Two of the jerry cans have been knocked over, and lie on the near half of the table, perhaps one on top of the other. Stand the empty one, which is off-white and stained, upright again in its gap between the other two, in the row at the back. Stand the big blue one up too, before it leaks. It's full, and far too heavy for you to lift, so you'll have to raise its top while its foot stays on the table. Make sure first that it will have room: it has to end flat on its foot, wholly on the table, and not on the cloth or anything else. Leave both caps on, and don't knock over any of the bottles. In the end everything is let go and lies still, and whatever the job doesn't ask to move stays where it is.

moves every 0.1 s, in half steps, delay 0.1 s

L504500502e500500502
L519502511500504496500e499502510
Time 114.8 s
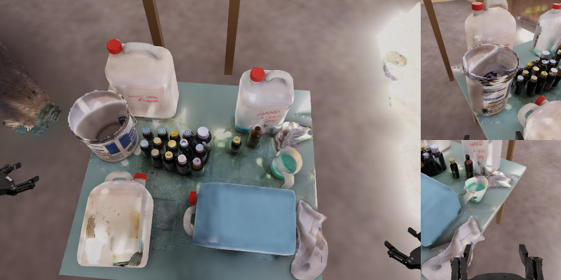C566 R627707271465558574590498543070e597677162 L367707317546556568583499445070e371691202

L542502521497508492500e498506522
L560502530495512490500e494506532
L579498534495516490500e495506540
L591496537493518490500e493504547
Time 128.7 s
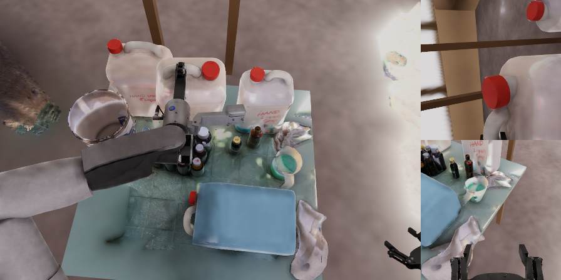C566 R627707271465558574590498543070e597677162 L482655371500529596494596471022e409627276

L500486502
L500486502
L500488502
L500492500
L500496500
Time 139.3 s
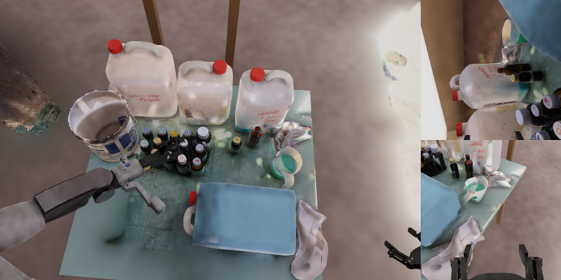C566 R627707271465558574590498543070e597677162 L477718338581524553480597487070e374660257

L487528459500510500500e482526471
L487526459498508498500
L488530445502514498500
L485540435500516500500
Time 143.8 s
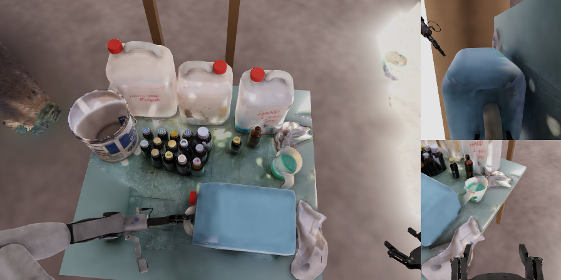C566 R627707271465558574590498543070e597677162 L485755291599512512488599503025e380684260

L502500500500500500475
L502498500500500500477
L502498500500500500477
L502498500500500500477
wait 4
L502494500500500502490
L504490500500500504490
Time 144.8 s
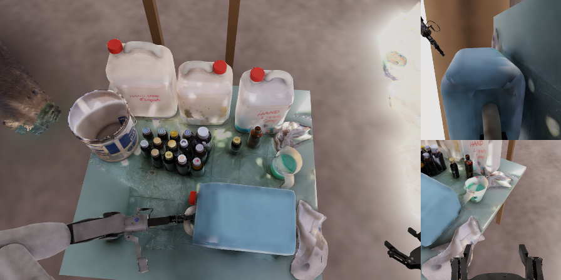C566 R627707271465558574590498543070e597677162 L486755291598513512486599502024e379683260

L504486500
L504482500502500502490
L504480500502502504490
L502478500
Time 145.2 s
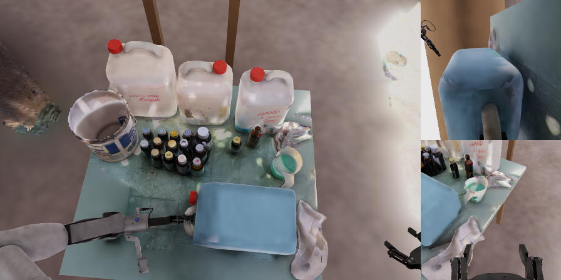C566 R627707271465558574590498543070e597677162 L486755291598517512482598503024e378682259

L500476502
L498476504502500498490
L494476506
L493476511502498494490
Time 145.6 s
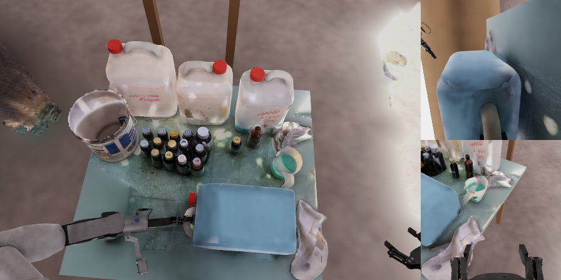C566 R627707271465558574590498543070e597677162 L485755289597520511479598502024e377680258

L491476511502498494490
L489476511504498494490
L487476511504500494490
L487476513504500494490
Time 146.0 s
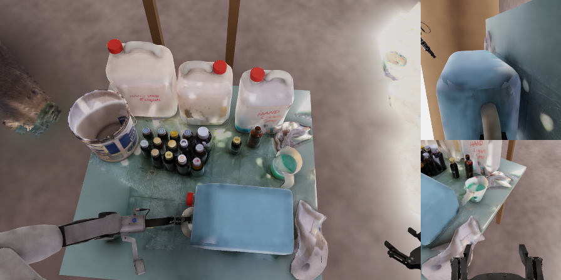C566 R627707271465558574590498543070e597677162 L483755289597520511479598502024e376680257

L487476513504498494490
L487476513503498492490
L485476513501498492490
L483476513502498494490
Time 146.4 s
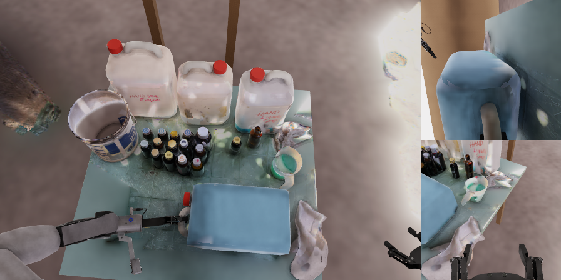C566 R627707271465558574590498543070e597677162 L479755290597520511479598502024e375679256

L485476511504498494490
L487476513504498494490
L491476513504500494490
L489476513504500494490
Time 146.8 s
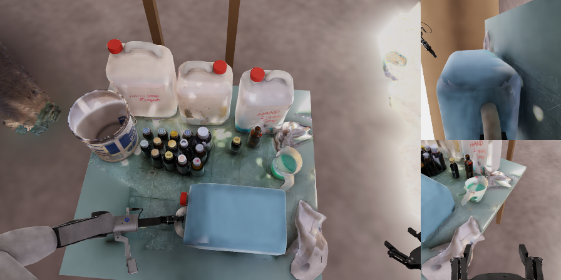C566 R627707271465558574590498543070e597677162 L477755290597520511479598502024e375678255

L489476513504498494490
L489476513504498494490
L493476513501498492490
L497476512501498492490
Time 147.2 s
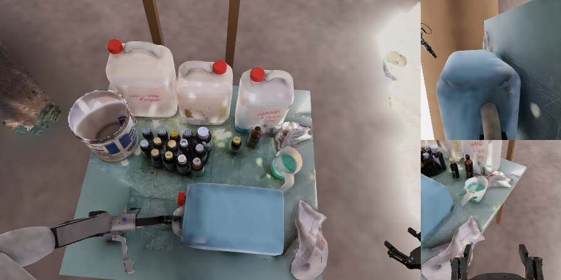C566 R627707271465558574590498543070e597677162 L475755290597520511479598502024e374678255

L501476512504498494490
L503476510504498494490
L503476510502498494490
L503476512502498494490
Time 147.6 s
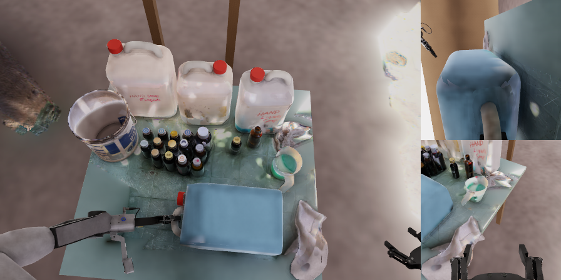C566 R627707271465558574590498543070e597677162 L475755290597520511479598502024e374678254

L503476512504498494490
L503476512504498494490
L497476512504498494490
L493476513504498494490
L487476513503500492490
L481476515501500492490
L479476516502498494490
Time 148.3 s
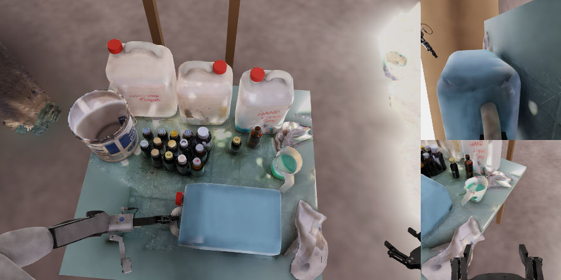C566 R627707271465558574590498543070e597677162 L472755290597520510480598502024e373677254

L477476516504498494490
L475476516504498494490
L473476516504498494490
L471474516504498494490
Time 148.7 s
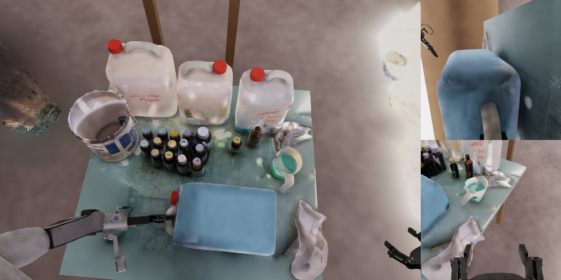C566 R627707271465558574590498543070e597677162 L467755291597520510479598502024e373676252

L471474516504496494490
L473474518504496494490
L500500500500500500490
L500500500
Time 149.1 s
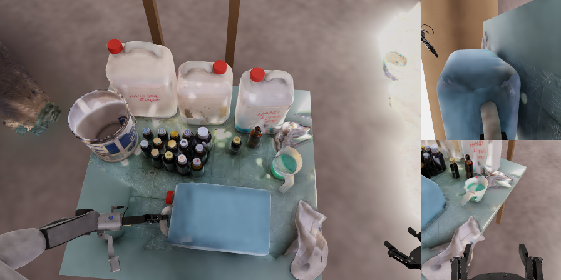C566 R627707271465558574590498543070e597677162 L464755291597521511479598502024e372676251

L512496501
L514494499
L512494497
L512494495
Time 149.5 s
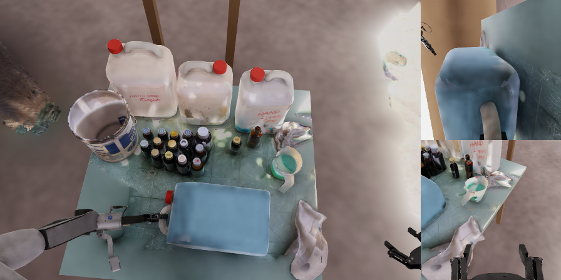C566 R627707271465558574590498543070e597677162 L464755292597522512478598502024e372676251

L512494495
L510488495
L510482497500502500490
L510476497500502502490
L510472497502502502490
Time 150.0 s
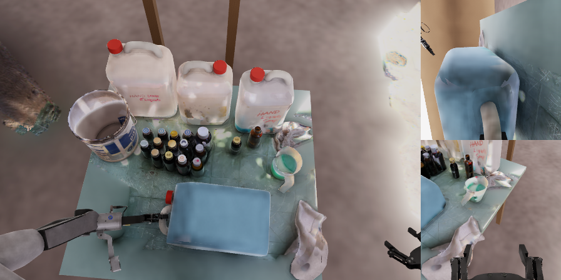C566 R627707271465558574590498543070e597677162 L464755291596526511474597502024e371674250

L508466497502502500490
L508462501502502500490
L506462506
L505460510504500498490
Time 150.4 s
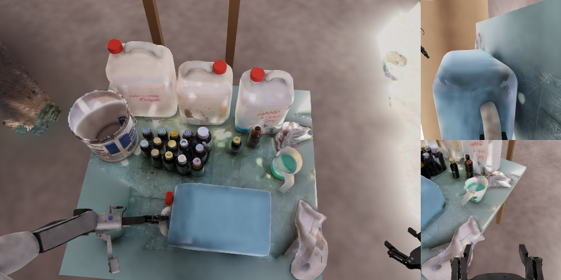C566 R627707271465558574590498543070e597677162 L464753290595529510471596502024e369672247

L499466512
L495470514504498496490
L493474517504498496490
L491474517504498494490
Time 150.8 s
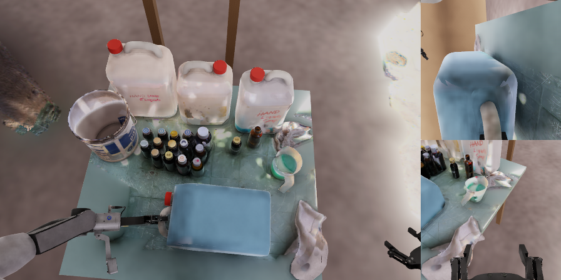C566 R627707271465558574590498543070e597677162 L463752289595531509469595502024e369671246

L491476517504498494490
L489476519504498494490
L491474517504498494490
L491474517504498494490
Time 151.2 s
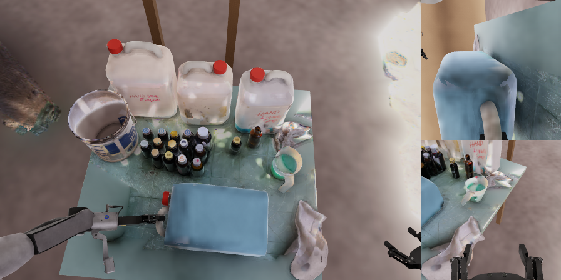C566 R627707271465558574590498543070e597677162 L461752290595531509469595502024e368671245

L489474517504498494490
L489474517504498494490
L489474517503496492490
L489474517503496492490
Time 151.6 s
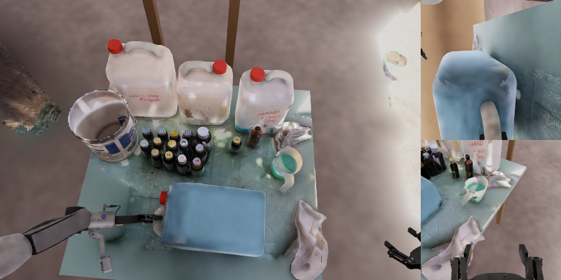C566 R627707271465558574590498543070e597677162 L459752290595531509469595502024e368670244

L489476517503498492490
L489476515504498494490
L491478515504498494490
L491476515504498494490
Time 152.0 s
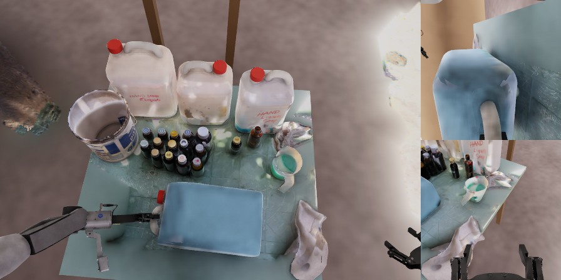C566 R627707271465558574590498543070e597677162 L456752291595531509469595503024e368670244

L489476515502498494490
L489476515502498494490
L489476517504498494490
L489476517503498492490
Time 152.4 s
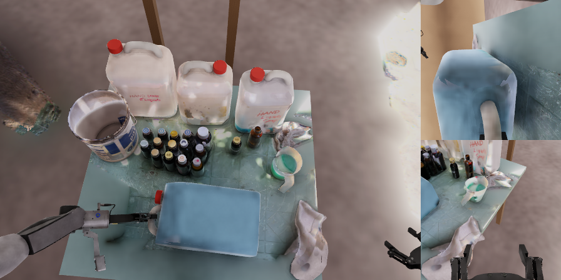C566 R627707271465558574590498543070e597677162 L454752291595531509469595502024e368670243

L489476515503498492490
L489476515504496494490
L491476515504498494490
L489476515502498494490
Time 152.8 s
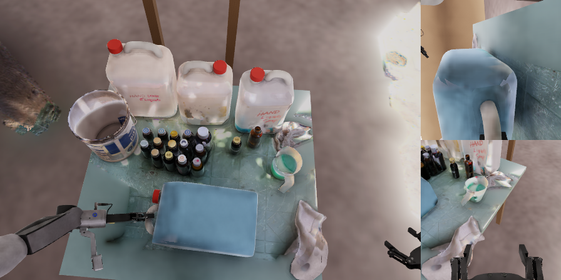C566 R627707271465558574590498543070e597677162 L451754291594533509467594502025e368670243

L500500500500500500490
L500500500500500500490
L512496497
L514488499
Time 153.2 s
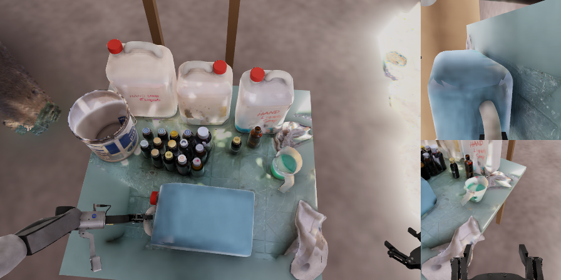C566 R627707271465558574590498543070e597677162 L450755291593535509465594502025e368670243

L512488499
L512488499
L512488499
L512488499500502496517
L512488499500502496517
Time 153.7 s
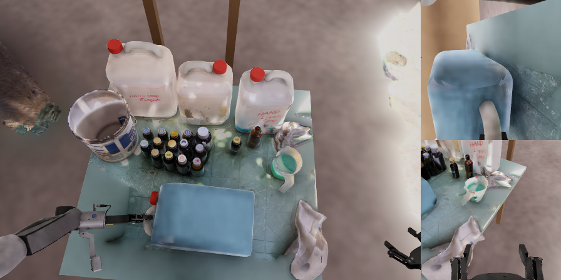C566 R627707271465558574590498543070e597677162 L451755291594534509466594502032e368670243

L512488499500500496514
L506494500
L504496500
L504496500
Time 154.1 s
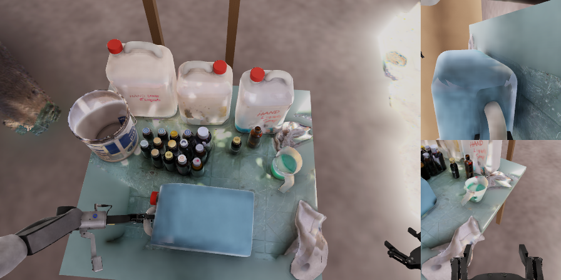C566 R627707271465558574590498543070e597677162 L452754291594533509466594501039e368671244

L504496500
L506494500501498486500
L510494499500494472500
L512498497500492468500
L514500495500492468500
